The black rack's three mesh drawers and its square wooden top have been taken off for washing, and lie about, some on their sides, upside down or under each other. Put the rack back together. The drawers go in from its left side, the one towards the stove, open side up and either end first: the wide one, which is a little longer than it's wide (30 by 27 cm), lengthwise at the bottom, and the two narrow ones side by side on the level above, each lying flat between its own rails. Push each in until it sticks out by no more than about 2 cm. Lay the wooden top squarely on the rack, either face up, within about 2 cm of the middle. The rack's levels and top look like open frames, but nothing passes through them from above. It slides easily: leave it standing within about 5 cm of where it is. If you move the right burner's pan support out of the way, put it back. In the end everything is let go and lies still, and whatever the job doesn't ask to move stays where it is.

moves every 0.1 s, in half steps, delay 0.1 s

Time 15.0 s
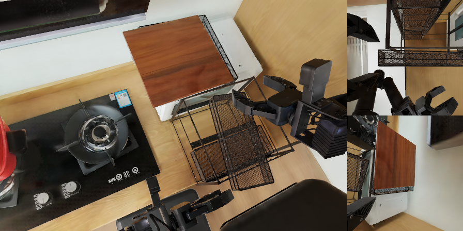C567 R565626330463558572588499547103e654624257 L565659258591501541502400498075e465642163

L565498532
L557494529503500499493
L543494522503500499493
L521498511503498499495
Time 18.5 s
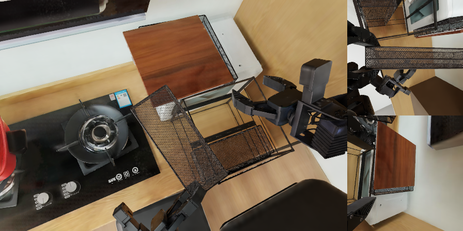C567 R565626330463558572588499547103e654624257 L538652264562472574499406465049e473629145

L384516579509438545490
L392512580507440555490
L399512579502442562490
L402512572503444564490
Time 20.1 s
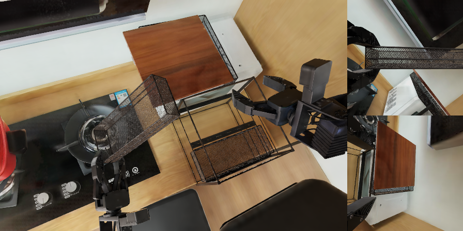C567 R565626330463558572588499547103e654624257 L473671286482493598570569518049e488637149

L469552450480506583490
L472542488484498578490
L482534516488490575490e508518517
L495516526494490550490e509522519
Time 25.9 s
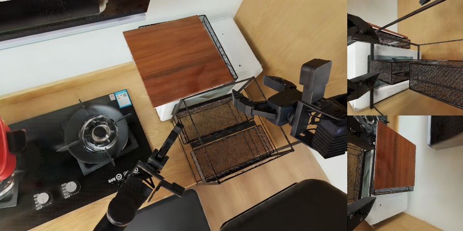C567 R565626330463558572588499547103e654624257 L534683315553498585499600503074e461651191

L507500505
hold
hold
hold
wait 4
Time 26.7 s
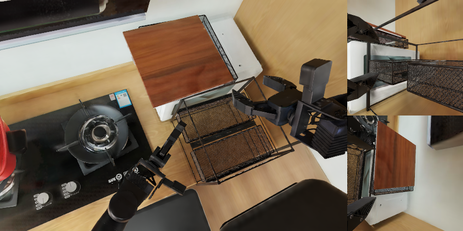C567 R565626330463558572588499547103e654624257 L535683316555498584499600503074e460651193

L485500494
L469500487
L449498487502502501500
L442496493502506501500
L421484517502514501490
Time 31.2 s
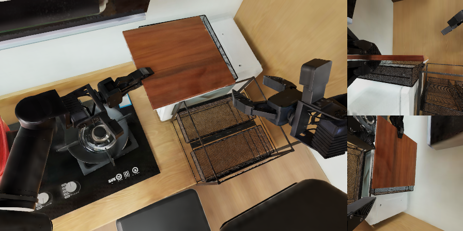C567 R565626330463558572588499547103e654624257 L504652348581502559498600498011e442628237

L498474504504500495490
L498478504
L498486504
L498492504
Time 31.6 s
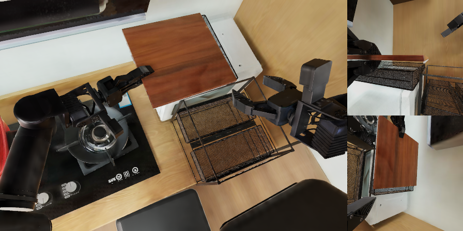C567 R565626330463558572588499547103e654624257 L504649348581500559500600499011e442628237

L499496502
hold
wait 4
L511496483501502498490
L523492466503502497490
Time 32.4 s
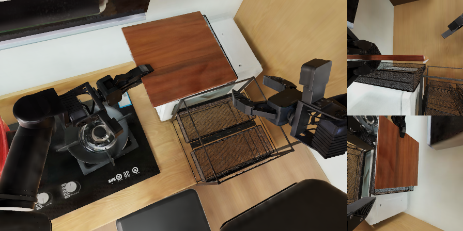C567 R565626330463558572588499547103e654624257 L504649348580499559501600500011e442629236

L547494424504506500490
L563500392506508502490
L576508371506508502490
L579518369503504503490
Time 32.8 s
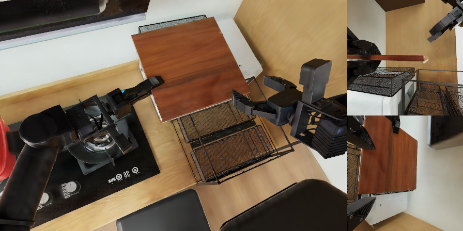C567 R565626330463558572588499547103e654624257 L516644331582495557502600507011e439634220

L578526366500504504490
L579528364500504504490e509522387
L580534367497500503490e518518386
L579536369494498500490
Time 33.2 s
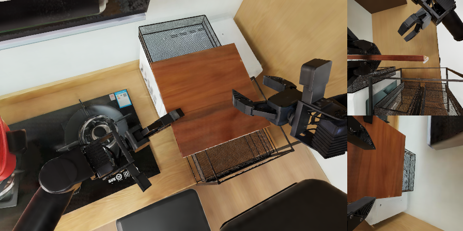C567 R565626330463558572588499547103e654624257 L530648306582496557499600509011e439637199

L571540383492498499490
L563538396490498498490
L546542441492500499490
L535544474494502500490
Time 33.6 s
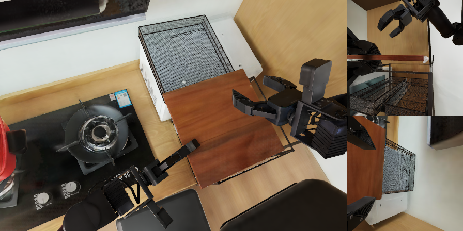C567 R565626330463558572588499547103e654624257 L542655289581499558499600504011e442639185

L520538500
L515532500
L510526496499502502520
L508520492498502504520
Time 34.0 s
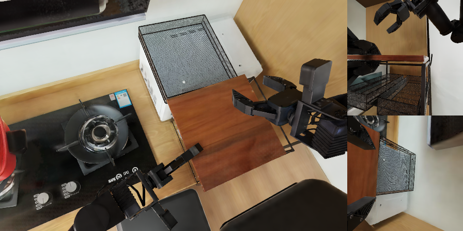C567 R565626330463558572588499547103e654624257 L543659290581497559500600504013e445641185

L506516492498502504516
L508516491498502504506
L507520490
L507520490
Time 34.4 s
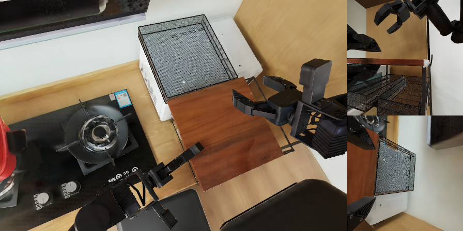C567 R565626330463558572588499547103e654624257 L544659290581497559501600505029e445641185

L503518493
L502512494
L502508496
L501504498
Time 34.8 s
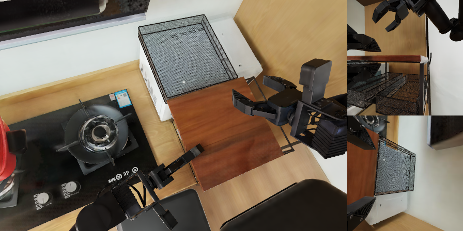C567 R565626330463558572588499547103e654624257 L544661289581498558499600504029e445641185

hold
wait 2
L483500493
L467500486
L446498479
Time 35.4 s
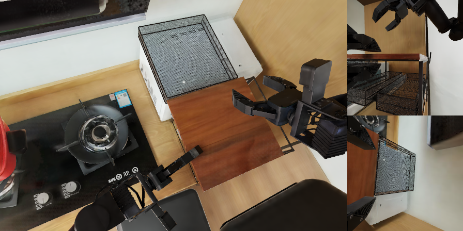C567 R565626330463558572588499547103e654624257 L542662288581499558499600503029e444640184

L434498476
L445500496499518502482
L463498517499534502482
L463490541505530504476
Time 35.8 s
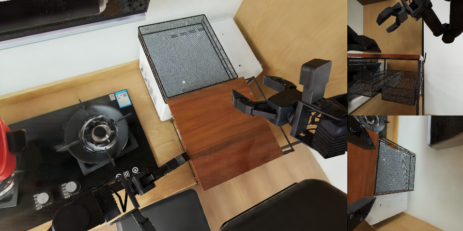C567 R565626330463558572588499547103e654624257 L531663284589500547500600501016e437634188

L473488538506524502484
L500488530504512502493
L520490526
L539492516
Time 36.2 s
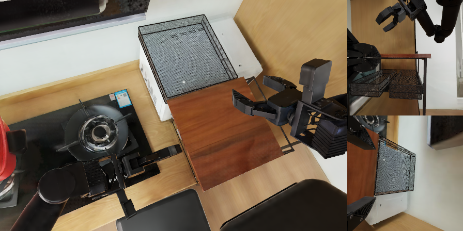C567 R565626330463558572588499547103e654624257 L529662289593501537497600503000e435635200

L545492517
L548492520
L548492520
L540492519
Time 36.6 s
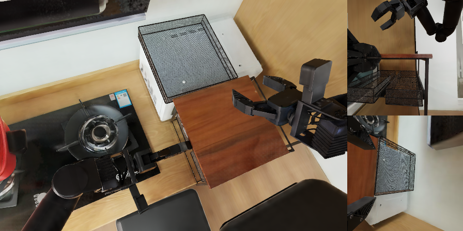C567 R565626330463558572588499547103e654624257 L538662293593501537497600503000e439638203

L535494515
L519496510
L509496504
L501498503
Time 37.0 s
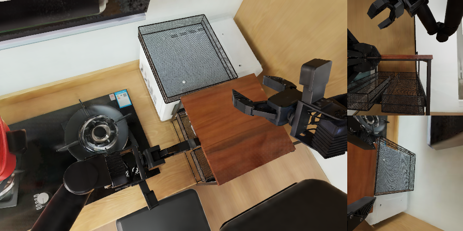C567 R565626330463558572588499547103e654624257 L543661295593501537498600503000e443641205

hold
L501498503
L501498503
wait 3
L485498494
L469498487
L459500494500498506500
L461498501500498515500
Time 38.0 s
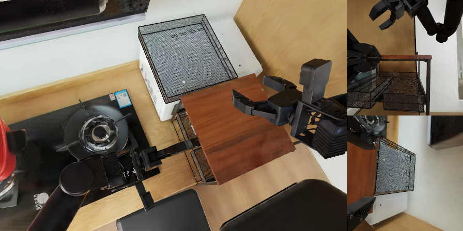C567 R565626330463558572588499547103e654624257 L540661294593501537497600503000e441639204

L459492530501494533514
L454486559504490547506
L444470587508486558512
L434466605507482566509
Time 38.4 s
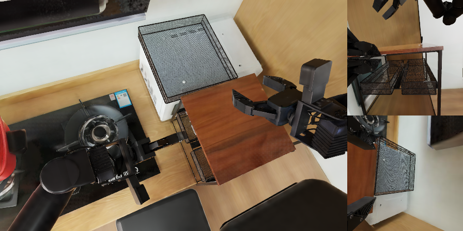C567 R565626330463558572588499547103e654624257 L531662302586527542469595501006e435634207

L434456615509478567519
L441452618510478565515
L456454618508478564521
L462456625507474566515e553482631
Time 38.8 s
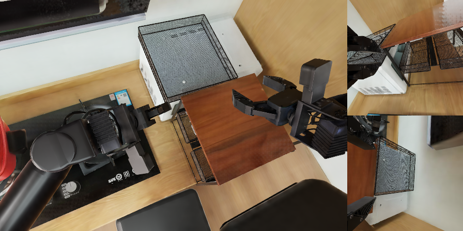C567 R565626330463558572588499547103e654624257 L516659325553564556426567493025e436629223

L471464625504472567511e577476641
L479470626504470567505
L489480608504474562500
L495490589503478555500
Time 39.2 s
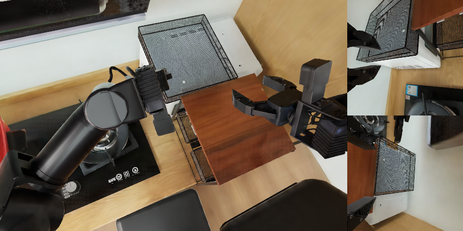C567 R565626330463558572588499547103e654624257 L506655350502577563406523474039e450624249

L497496559501484538500
L500496535500490522500
L497498516500494511500
L502498505e500488506
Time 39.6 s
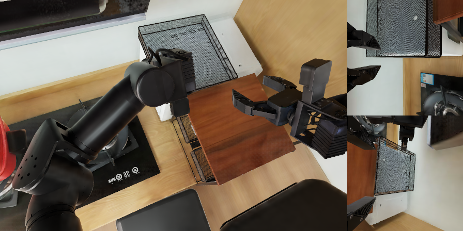C567 R565626330463558572588499547103e654624257 L505655361475574562407500463039e462617262

L500500500e492490503
L495500502
L496500500
L496502498
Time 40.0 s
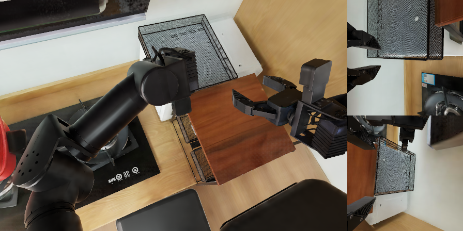C567 R565626330463558572588499547103e654624257 L505655362475574563407500463039e462616263

hold
hold
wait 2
L497516507
L492532514
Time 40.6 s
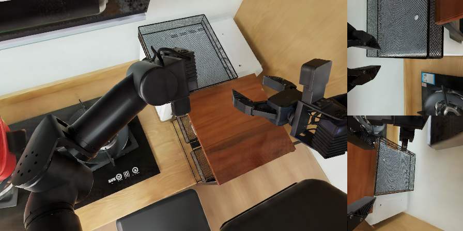C567 R565626330463558572588499547103e654624257 L505655362475574563407500463039e462616262

L481552518
L477562518
L464544502
L453522487e459498483
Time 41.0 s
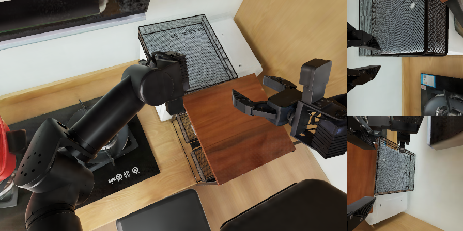C567 R565626330463558572588499547103e654624257 L501665365475574563407500463039e460617261

L439508481e444494474
L427502478
L423500476
L426500475
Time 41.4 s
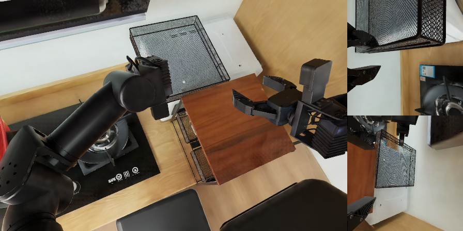C567 R565626330463558572588499547103e654624257 L490666361475574563407500464039e452617257

L437502480
L448502484
L473502491
L490500498
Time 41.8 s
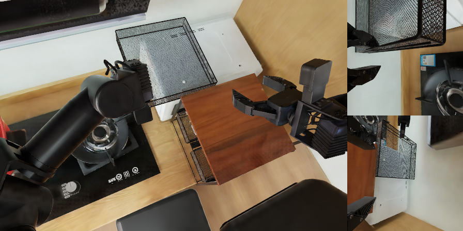C567 R565626330463558572588499547103e654624257 L479666358475574563407500463039e445617251

hold
hold
L512486498
L520474498
L528444490501502498500
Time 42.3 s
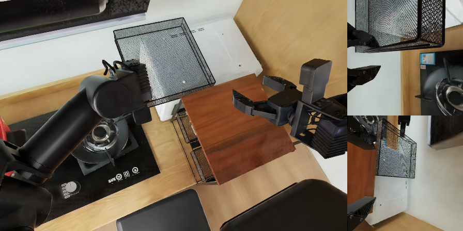C567 R565626330463558572588499547103e654624257 L479665357474574562407499463039e444616251

L526424479502502496500
L517442481499500482500
L505474483495498470500
L499492471489492450500
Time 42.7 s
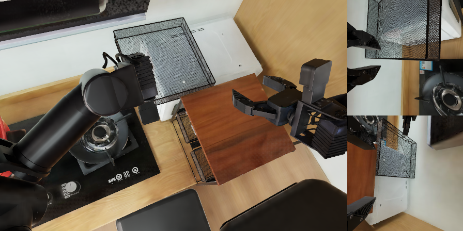C567 R565626330463558572588499547103e654624257 L485654352485578560407510464039e441615249

L505500458483490432500
L500498454478482428500
L502498449474478428500
L517494451469474430500
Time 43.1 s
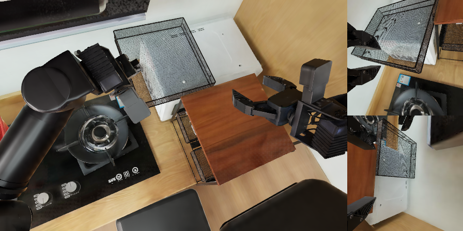C567 R565626330463558572588499547103e654624257 L489651343525584548428549451039e437618241

L525492452463470432500e509546463
L542494457460466440500e525554476
L558496461456462445500
L575500467450458455500
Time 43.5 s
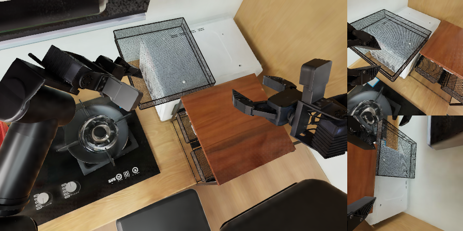C567 R565626330463558572588499547103e654624257 L496649334552578534471554421039e439626236

L579502473446454464500
L588506483447452482500
L586514491447448497500
L583510498455452514500
